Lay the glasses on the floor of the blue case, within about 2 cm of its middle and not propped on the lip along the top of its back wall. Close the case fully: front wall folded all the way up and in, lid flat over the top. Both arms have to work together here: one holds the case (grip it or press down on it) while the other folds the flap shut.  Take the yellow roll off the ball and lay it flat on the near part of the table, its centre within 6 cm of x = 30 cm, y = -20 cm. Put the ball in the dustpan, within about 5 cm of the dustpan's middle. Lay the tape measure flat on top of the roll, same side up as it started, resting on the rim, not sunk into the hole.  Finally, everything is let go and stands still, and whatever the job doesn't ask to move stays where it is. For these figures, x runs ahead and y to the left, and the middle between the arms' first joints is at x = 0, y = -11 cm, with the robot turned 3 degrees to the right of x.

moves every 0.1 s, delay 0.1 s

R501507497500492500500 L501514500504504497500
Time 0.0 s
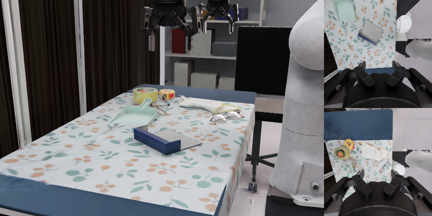C516 R552524586501600501594500465085e662439542 L508525470500600498593499462085e617439426

R502514495500484500500 L502528501508508494500
R503521492500477500500 L504542501512512491500
R504527491500474500500 L505551502515514488500
R506529491500473499500 L506555504516515487500
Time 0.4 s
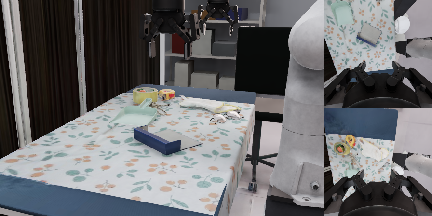C516 R551526585500600501598500479085e662439543 L508531470505600504590498455085e614438426

R507530491500472499500 L505555505516515487500
R506530492500472499500 L505554505515515488500
R506530492500472500500 L504553505515515488500
R506530492500471500500 L504552505514515488500
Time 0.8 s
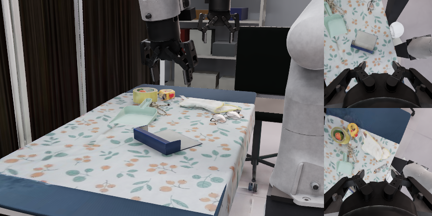C516 R552533582500600501600500505085e663439546 L510545470518597518582496442085e603435425

R506530492500471499500 L503552505514514489500
R506530491500471499500 L502553504514514489500
R505530491501472499500 L501553503514515489500
R505530491501472499500 L499553502514515488500
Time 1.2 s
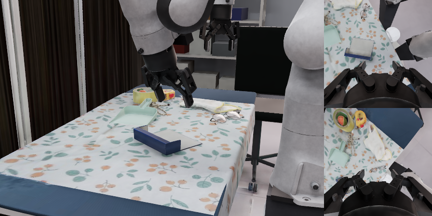C516 R553540579499600501595500533085e664439550 L513559471531591529572497431085e587432429

R505530491500472499500 L497553501513515488500
R506530492500471499500 L496540500508511491500
R506530492500471499500 L496527500504508494500
R506530492500471499500 L496513501502504496500
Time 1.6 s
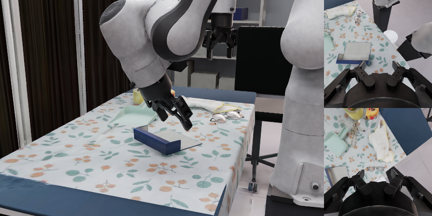C516 R554547577499600501582500557085e663438553 L513572471542584534563500422085e570432438

R505530491500471499500 L497503503503502497500
R505530491500472499500 L499499503503501498500
R505530491500472499500 L500498503503501498500
R506530491500472499500
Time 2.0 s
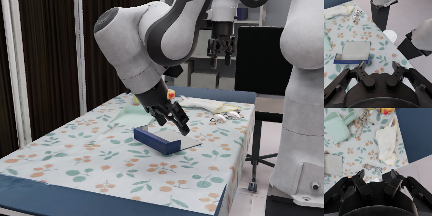C516 R555554574499600501563500577085e660437556 L512574471544583534561500421085e565433441

R506530491500471499500 L501501501
R506530491500471499500 L501502501
R506530490500471499500 L501502500
R506530490500471499500
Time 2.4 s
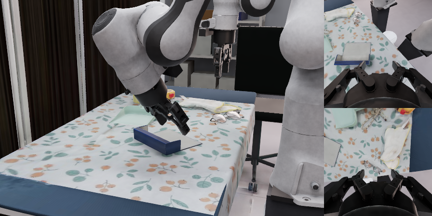C516 R555560572499600501540500592085e656436560 L512574471546582535561500421085e564433441

R506531490500472498500
R507531491500472498500
R507531491500472498500
R507531491500471498500
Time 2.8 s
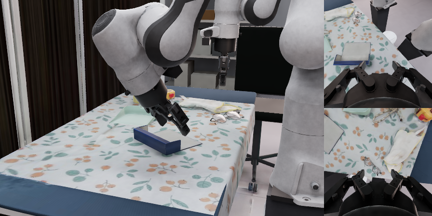C516 R556567569499600500513500599085e651434562 L512574471546582535561500420085e564434442

R507530491500471499500
R506530491500471499500
R506530491500472499500
R506523493500480499500
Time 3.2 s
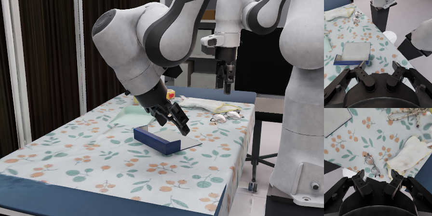C516 R557574566499600500485500599085e643433566 L512574471546582535561500420085e564434442

R506522493500481498500
R506520494500482499500
R505519495501482499500
R505516497501487499500e476498499
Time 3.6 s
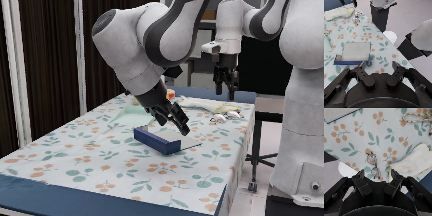C516 R558579564499600499467500594085e637433571 L512574471546582535561500420085e564434442

R505514497501489499500
R504514498501489499500
R504514497500488499500
R505515497500487499500
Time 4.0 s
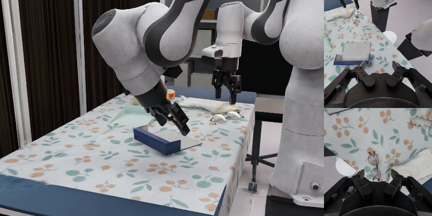C516 R558582563499600500457500590085e632433572 L512574471546582535561500420085e564434442

R505515498501487499500
R505512499501491499500
R505510500501494499500
R504507501501496499500
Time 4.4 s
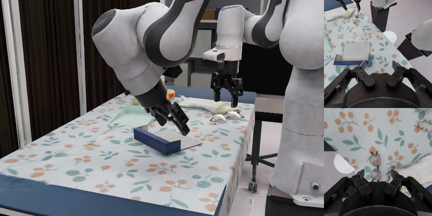C516 R558585562499600499449500586085e628433571 L512574471546582535561500420085e564434442

R503505501501497499500
R503504501
R503504501
R502504501
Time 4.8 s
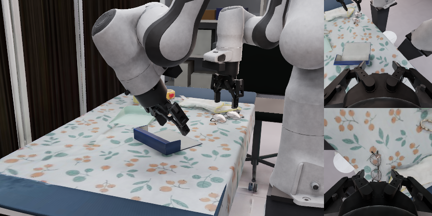C516 R559585562499600500447500585085e627433571 L512574471546582535561500420085e564434442

R502503501
R501502501
hold
hold
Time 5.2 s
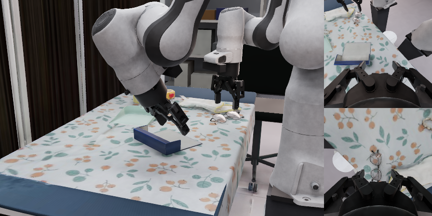C516 R559586562500600500446500584085e626433570 L512574471546582535561500420085e564434442

hold
hold
R499506498500500500460
R499511497500500500460
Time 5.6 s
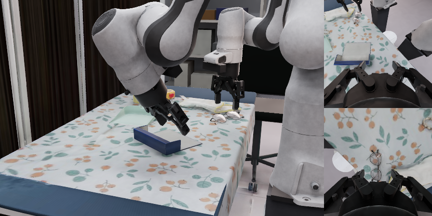C516 R559586562500600500446500584083e625433570 L512574471546582535561500420085e564434442

R499515497500499500461
R501516498500500499470
R501515500500500499479
R502514501501501499488
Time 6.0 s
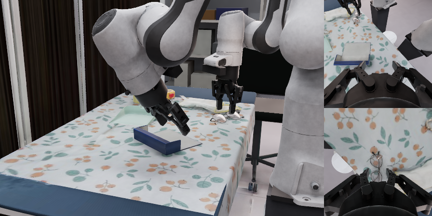C516 R559589561499600499445500583050e619433567 L512574471546582535561500420085e564434442

R501513501
R502512501
R502511501
R503508501
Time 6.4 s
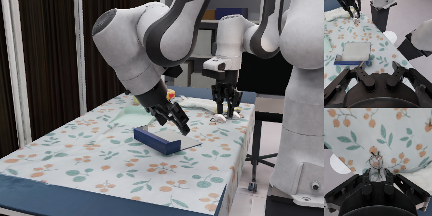C516 R558592561499600500445500584043e612433562 L512574471546582535561500421085e564434442

R503505501
R503503501
R502502501
hold
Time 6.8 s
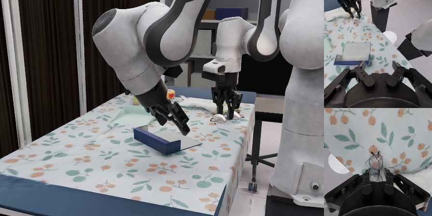C516 R559594561500600501445499583043e609434558 L512574471546582535561500421085e564434442

R502501499
R502501499
R502500499
R502500499
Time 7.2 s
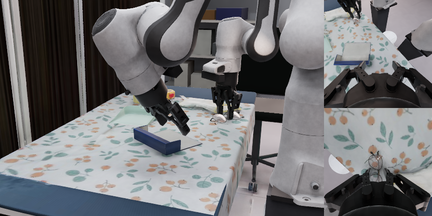C516 R559594561500600501446499584043e609434558 L512574471546582535561500421085e564434442

R502500499
R502500499
R502500499
R502500499
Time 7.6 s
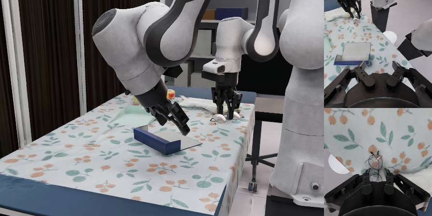C516 R559594561500600501445499584043e609434558 L512574471546582535561500421085e564434442

R502500499
hold
hold
hold
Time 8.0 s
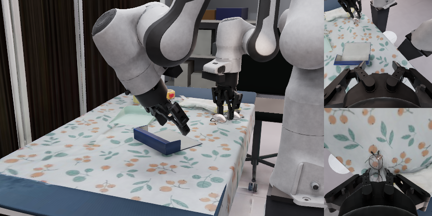C516 R559594561500600501445499584043e609434558 L512574471546582535561500421085e564434442

hold
hold
R500500500499500500478 L500501500499500500460
R500500500499500500478 L500500500499500500460
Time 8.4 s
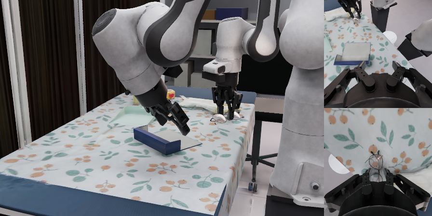C516 R559594561500600501446499584041e609434558 L512574471546582535561500421084e564434442

R500500500499500500482 L500500500500500500460
R500500499499499500491 L500500500500500500460
L500500500500500500460
R500500498 L500500500500500500469
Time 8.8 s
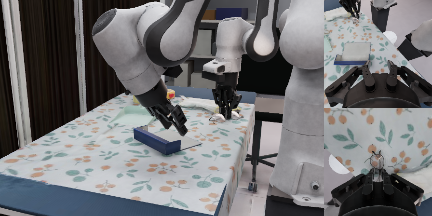C516 R559594562500600500446500584021e609434558 L512574471546582535561500421051e564434442

R500491498500501500500 L500500500500500500478
R500482499500503500500 L500500500500500500487
R499467499500511500500e565495549
R496453502499520501500e589498556
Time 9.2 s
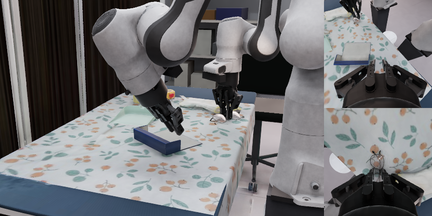C516 R560594560502600501445500583021e612433560 L512574471546582535561500421024e564434442

R485451498500526503500
R477455492500528504500
R472471482501527503500
R470485477502526501500
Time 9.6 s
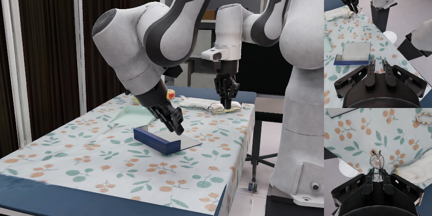C516 R557582558500600498465502594021e628433571 L512574471546582535561500421024e564434442

R468497475502526499500
R466503473503526498500
R463506474504525497500
R460508475505525498500
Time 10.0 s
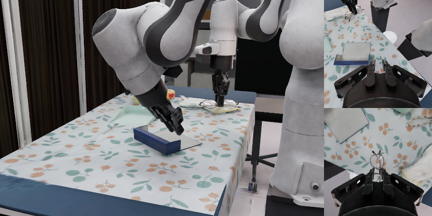C516 R550579548499600495489505599021e627432569 L512574471546582535561500421024e564434442

R458509475506525499500
R458510475506525499500
R457510475505525499500
R457511474505525500500
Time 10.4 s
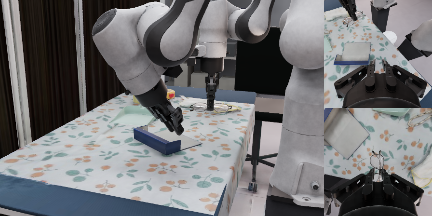C516 R541579538500600496513504599021e617432560 L512574471546582535561500421024e564434442

R457511474505525500500
R458511473505525499500
R458511473504525499500
R458510472504525498500
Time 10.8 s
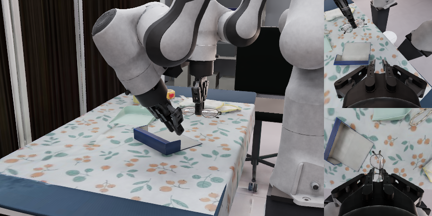C516 R531580529499600497536504593021e609434549 L512574471546582535561500421024e564434442

R459510472504525498500
R459510471504525498500
R461511472504524498500
R464511475503521498500
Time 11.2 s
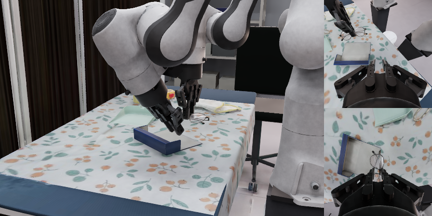C516 R522581520499600497557503582021e603437540 L512574471546582535561500421024e564434442

R469511480503518498500
R476510488503513499500
R480509491503512499500
R483508492503511498500
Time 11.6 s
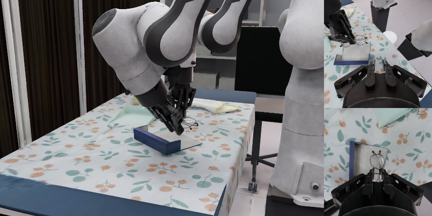C516 R515582513499600498568502573021e599441533 L512574471546582535561500421024e564434442

R484507492502510498500
R484506492502509499500
R485507492502508499500
R486507493502508499500
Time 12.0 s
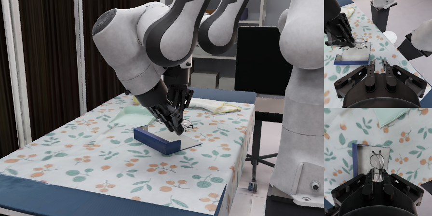C516 R512582511499600498574502568021e597442531 L512574471546582535561500421024e564434442

R486507493502508498500
R487507494502507498500
R488506496502506499500
R490506498502505499500
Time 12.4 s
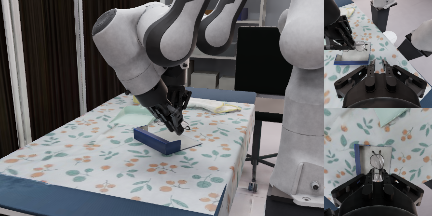C516 R510582509499600498577502564021e596443529 L512574471546582535561500421024e564434442

R493506499502504499500
R494506500502503499500
R494506500502503499500
R494506500502503499500
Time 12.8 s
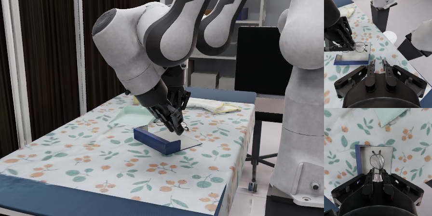C516 R509583508499600498578502563021e595444528 L512574471546582535561500421024e564434442

R494505500502502499500
R495504501
R497502501
hold
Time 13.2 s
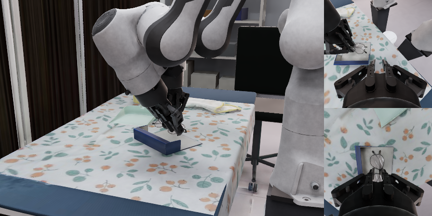C516 R508584508500600500579500561021e594445527 L512574471546582535561500421024e564434442

hold
R501498501
R501498501
R501498501
R501498501
R501498501
R501498501
R501498501
R501498501
R501498501
R501498501
R501499501
R501499501
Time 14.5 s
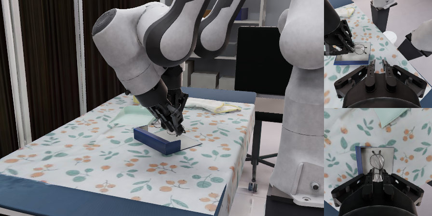C516 R508584508500600500579500561021e594445526 L512574471546582535561500421024e564434442

hold
R502500501
R502501500
R502501500
R498508497500499500500
R494514495
R491518493500498500500
R488520493
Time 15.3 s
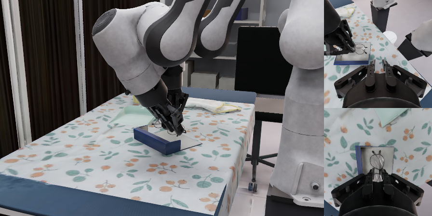C516 R508585508501600500579499561021e593446526 L512574471546582535561500421024e564434442

R486521494
R486521495
R486520496
R487518496
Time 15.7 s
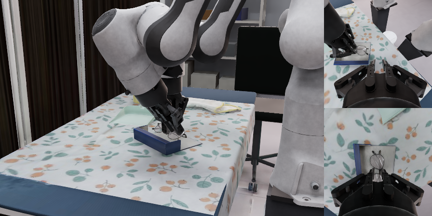C516 R508588507502600501578498562021e592447525 L512574471546582535561500421024e564434442

R487516496
R487515496
R487515496
R487515496
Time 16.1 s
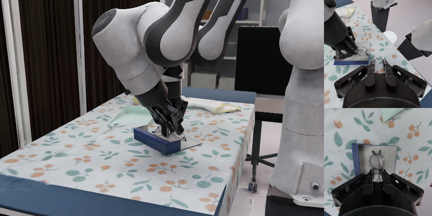C516 R508590507502600501578498562021e590449524 L512574471546582535561500421024e564434442

R488514496
R488512496
R488510496
R488509496499499502500
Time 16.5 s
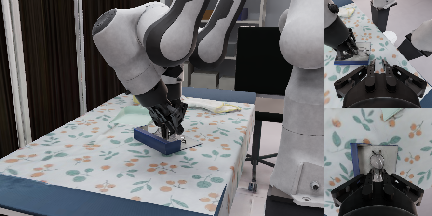C516 R508592507502600501578498562021e589450523 L512574471546582535561500421024e564434442

R488508497499499503500
R489508498
R493507499
R496504499
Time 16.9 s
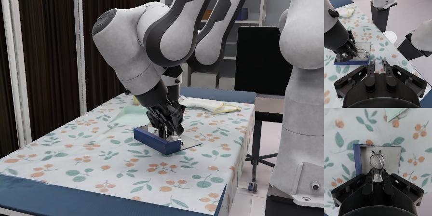C516 R506593506500600500578500563021e588451522 L512574471546582535561500421024e564434442

R499502499
hold
hold
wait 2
R500503500500500500512
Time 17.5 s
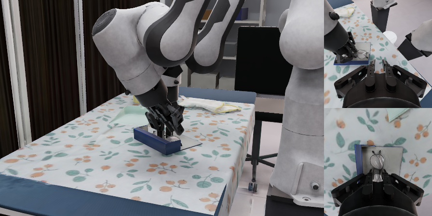C516 R505594506500600500578500563021e588451522 L512574471546582535561500421024e564434442

R500504500500500500512
R500504500500500500510
R500503500
R500502500
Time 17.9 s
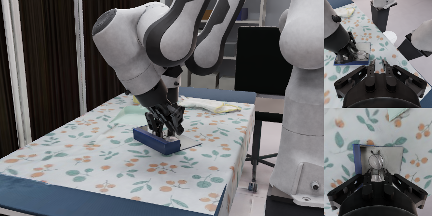C516 R505595506500600500578500563033e587452521 L512574471546582535561500421024e564434442

R500503500
R500503500
R500503500
R502487501
R503471502
R509463506
R516456511
R520463511
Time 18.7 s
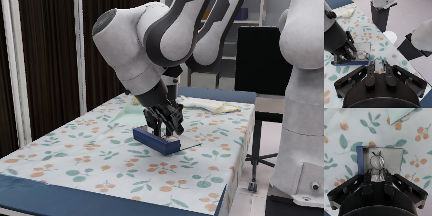C516 R503591506498600500577502563034e588451522 L512574471546582535561500421024e564434442

R523472509
R523482506501501497500
R521488505501501497500
R519491504502501497500
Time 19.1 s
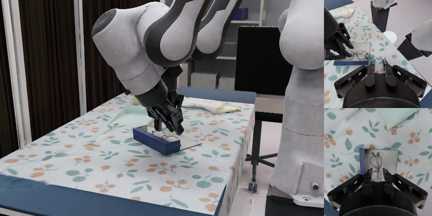C516 R504586508497600499577503564034e592447525 L512574471546582535561500421024e564434442

R517491505501501497500
R514490503
R510491502
R505493501
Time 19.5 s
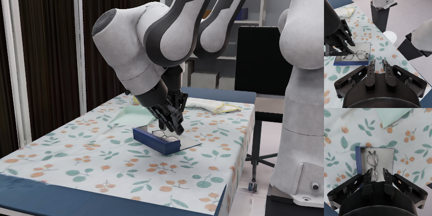C516 R508584509500600500578500563034e594445527 L512574471546582535561500421024e564434442

R502497501
hold
R498502500
R498503500
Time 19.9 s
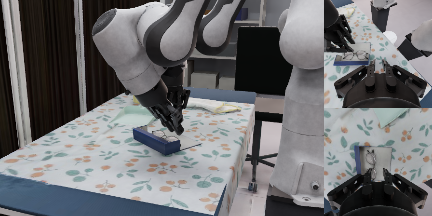C516 R509583509500600499578500563034e595444528 L512574471546582535561500421024e564434442

R497503499
R497503499
R497503499
R497503499
R497503499
R497502499
R497502499
R496501499
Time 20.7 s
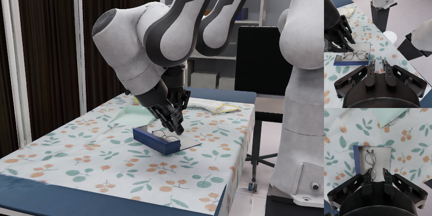C516 R509583509500600500578500563034e595444528 L512574471546582535561500421024e564434442

R496500499
R497500499
R498500499
hold
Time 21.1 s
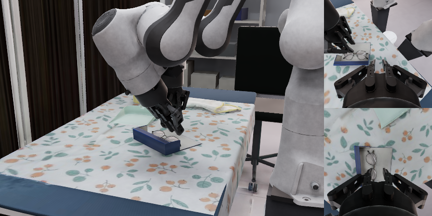C516 R508583509500600500578500563034e595444528 L512574471546582535561500421024e564434442

hold
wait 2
R506507505500500500466
R511514509500501500466
R512520510500501500469
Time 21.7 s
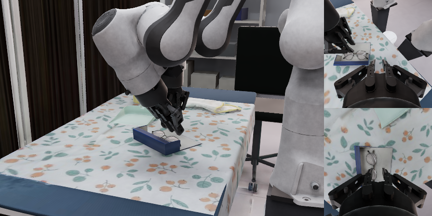C516 R509584509500600500578500563026e594445527 L512574471546582535561500421024e564434442

R512524510500501500478
R507523506499500500487
R502522502
R495515497
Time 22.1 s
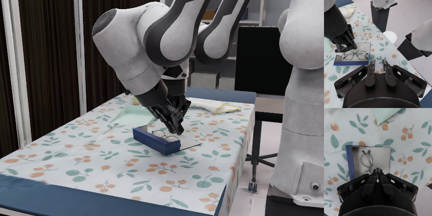C516 R511590511501600502578498562001e592447525 L512574471546582535561500421024e564434442

R490509494
R485504490
R482501489
R482501488
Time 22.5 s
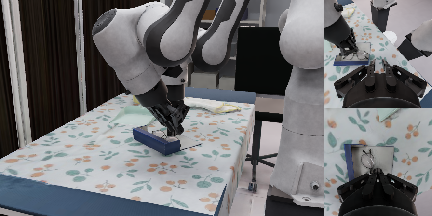C516 R509593509500600501578499563001e590449523 L512574471546582535561500421024e564434442

R483501489
R484502489
R484502488
R489502491 L498506511
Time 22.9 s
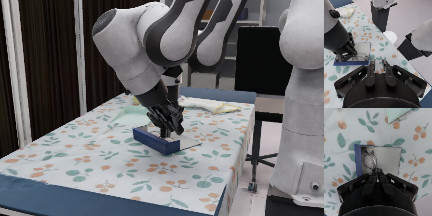C516 R505593506499600501577500563001e588451522 L512574471546582535561500421024e564434442

R493502494 L496511521
R505500503498502500499 L494516531500499500500
R514497511496502501499 L492522536
R521496518494502504499 L493527533
